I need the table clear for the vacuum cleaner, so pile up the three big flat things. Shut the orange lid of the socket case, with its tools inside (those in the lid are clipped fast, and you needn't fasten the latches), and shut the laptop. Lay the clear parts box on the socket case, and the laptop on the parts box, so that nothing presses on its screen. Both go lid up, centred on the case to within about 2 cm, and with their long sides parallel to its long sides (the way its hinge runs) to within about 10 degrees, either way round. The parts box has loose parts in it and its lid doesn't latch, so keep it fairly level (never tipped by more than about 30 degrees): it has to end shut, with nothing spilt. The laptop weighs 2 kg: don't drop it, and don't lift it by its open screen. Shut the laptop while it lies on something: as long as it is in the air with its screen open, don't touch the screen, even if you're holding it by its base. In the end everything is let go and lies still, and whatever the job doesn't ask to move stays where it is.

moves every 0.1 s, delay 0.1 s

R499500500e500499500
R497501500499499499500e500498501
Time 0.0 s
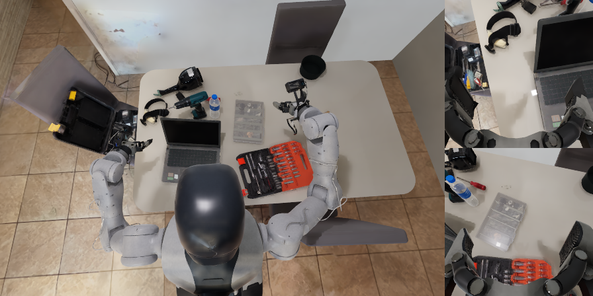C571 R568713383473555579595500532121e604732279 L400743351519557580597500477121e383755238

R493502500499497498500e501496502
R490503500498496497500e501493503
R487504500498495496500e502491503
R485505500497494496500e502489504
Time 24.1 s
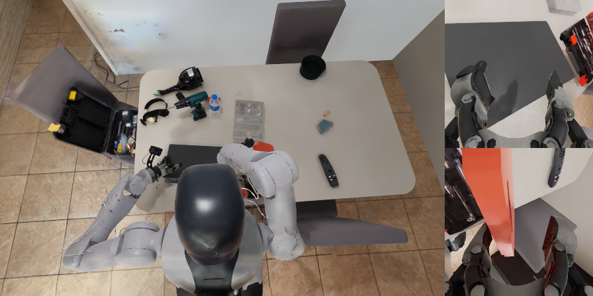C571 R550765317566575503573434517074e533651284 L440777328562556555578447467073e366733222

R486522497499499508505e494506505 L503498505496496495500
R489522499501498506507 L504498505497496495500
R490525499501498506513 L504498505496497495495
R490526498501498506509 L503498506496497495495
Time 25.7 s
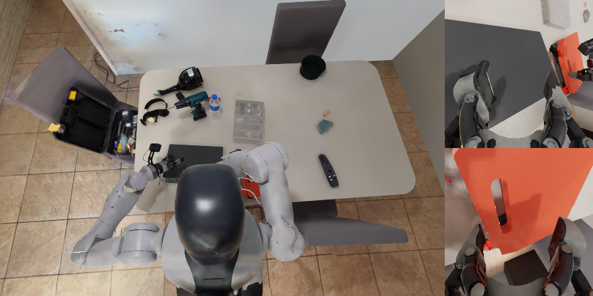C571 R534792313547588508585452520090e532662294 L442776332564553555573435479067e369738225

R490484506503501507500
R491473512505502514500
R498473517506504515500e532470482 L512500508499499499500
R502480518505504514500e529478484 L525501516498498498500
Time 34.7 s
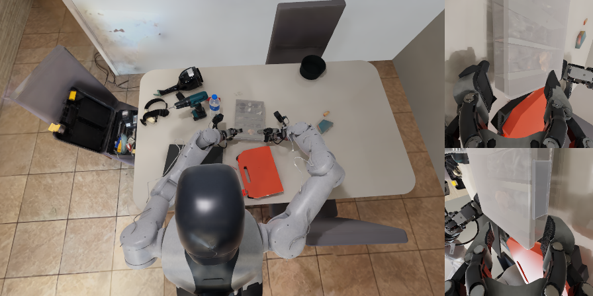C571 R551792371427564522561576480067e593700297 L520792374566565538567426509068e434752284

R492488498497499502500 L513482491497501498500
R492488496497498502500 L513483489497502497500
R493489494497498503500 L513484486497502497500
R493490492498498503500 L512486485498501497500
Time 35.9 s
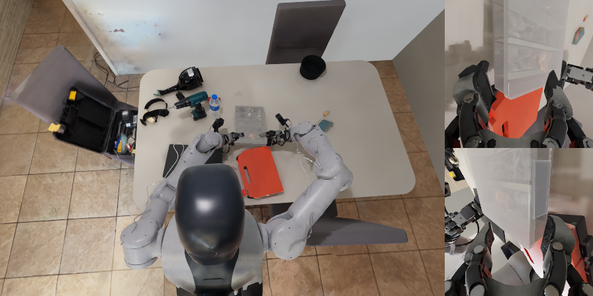C571 R553787361426566514562575476068e597694293 L521786363564568536566427519068e432756280

R494495487499498502500 L512491480499502498500
R493495487499498502500 L512492481
R494495487499498502500 L512491481500501498500e507508488
R494495487500498502500 L512492480e507509486
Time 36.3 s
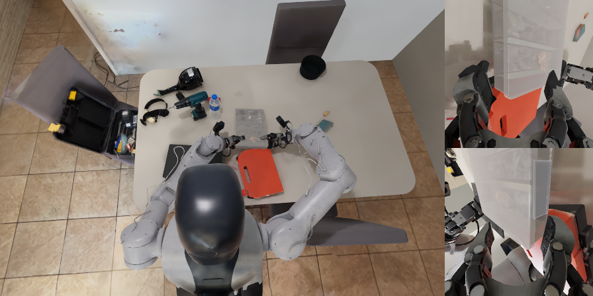C571 R554786357426566511562575476068e599692291 L522786358563569537567428520068e432759277

R495495488500498502500 L513492480499501497500
R495494488499498503500 L512491481498501497500
R495494488499498503500 L512491481499501497500
R495496488500498502500 L512492481500501497500
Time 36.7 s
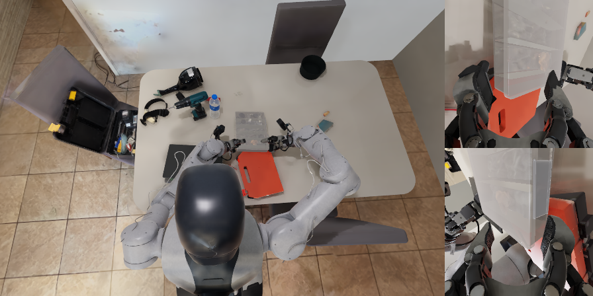C571 R555785352425566510562575477068e601691288 L523785353563569537566428522068e432762272

R495497488500498502500 L512493481
R494497489501498502500 L512495482
R494499489501498502500 L511496483501502498500e509507485
R493500491502498502500 L510497486502502498500e509508484
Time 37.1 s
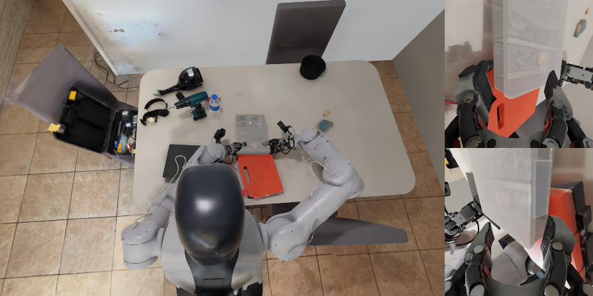C571 R555786348425566509563575478068e603690286 L524785349562568538566428522068e433764268

R494502493502499502500 L510499487501502497500
R493504492502499502500 L509499489502502497500
R493505492 L509499491502502497500
R496505493 L505499494501502498500
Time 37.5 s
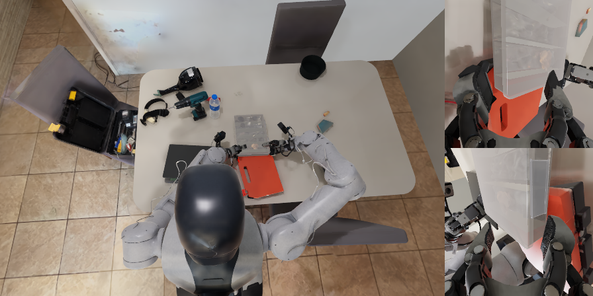C571 R556786348425565512563576482068e604690285 L524787347562567541565427520068e434766264

R500505494 L502499497500503498500
R505503495 L496498498500502498500
R510501497 L489498499e498503493
R510501512501501501505 L487501512500500498505e503501497
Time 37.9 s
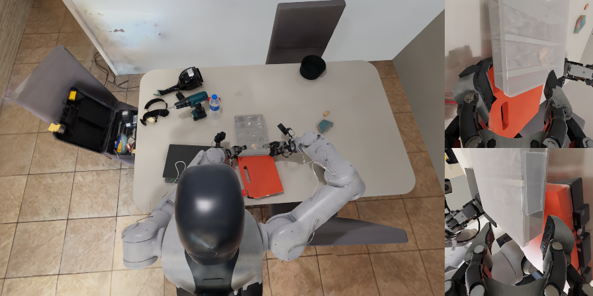C571 R557787347424564509562576482066e603691286 L523787346564566539565426518067e433766264

R507502524502502500505 L490505524499500496505
R503504529502501499507 L492507529499499496507
R502504529501501500505 L492506530499499496505
R501507528501501500505 L495507529500499496505
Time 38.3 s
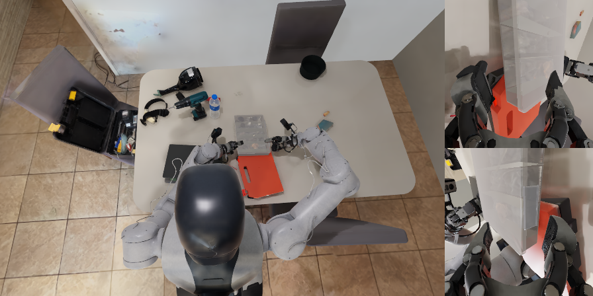C571 R560787357424563513561577483074e600696290 L520789356568562539561422518074e435765266

R501510527 L495508530500499496500
R499512524501500499500 L498509526499499496500
R498512521 L498508523499499497500
R498511516501501500500 L500507518
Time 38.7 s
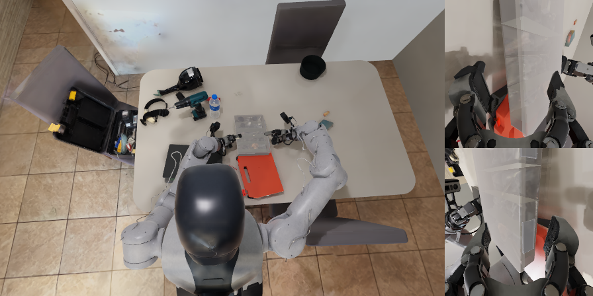C571 R560790367424564515562577483076e595703296 L519793366571559539557420518077e437762271

R498507509 L499503511500499498500
R498507506 L500502508
R498505507 L500503508500500498500
R498506508 L500503509
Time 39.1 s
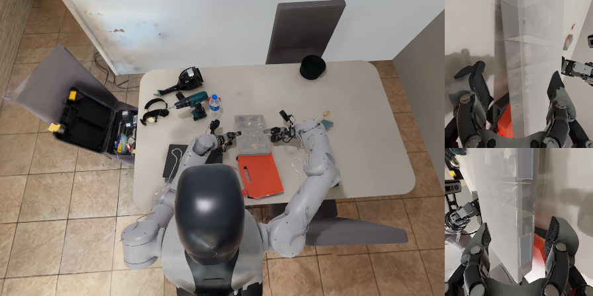C571 R560792371424563516561577483076e592708298 L519795370572557539555419518077e438760274

R498506506 L500502508
R498505505 L501501507500499498500
R498505505 L501501507
R498504505501500500500 L500501507e498495508
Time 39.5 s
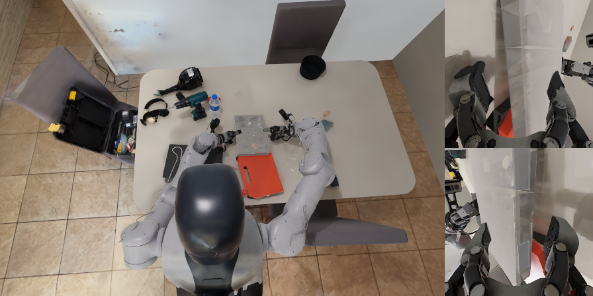C571 R560794374424564516561577483076e589712300 L519797372572556540554418518077e439758276

R498505505 L500500507e497494508
R498503503 L499501504
R498502501 L498501501
R498501500
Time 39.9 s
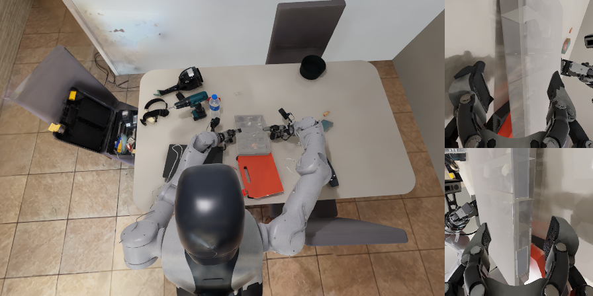C571 R560795375425564517562577484076e588714300 L519797374572556540554418518077e438757278

hold
R498501499
hold
hold
hold
